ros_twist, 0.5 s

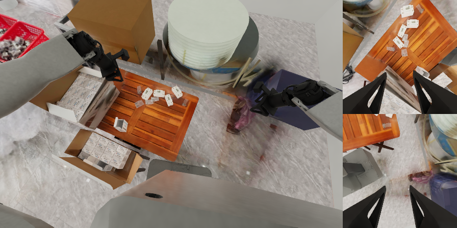R 481 -280 273, 16 31 -94, 88 -47 0, 55. L 519 387 315, 14 -23 -96, -86 -51 0, 59. Base. Head 9 69. Camera 150 70 873, 35 6 -93, 16 -99 0

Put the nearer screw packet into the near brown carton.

right_twist: {linear: {x: 0.000, y: 0.000, z: 0.000}, angular: {x: 0.00, y: 0.00, z: 0.00}}
right_gripper: {position: 0.056}
left_twist: {linear: {x: 0.000, y: 0.000, z: -0.001}, angular: {x: 0.00, y: 0.00, z: 0.00}}
left_gripper: {position: 0.060}
cmd_vel: {linear: {x: 0.019, y: -0.001}, angular: {z: 0.000}}
head: {pan: 0.00, tilt: 0.00}
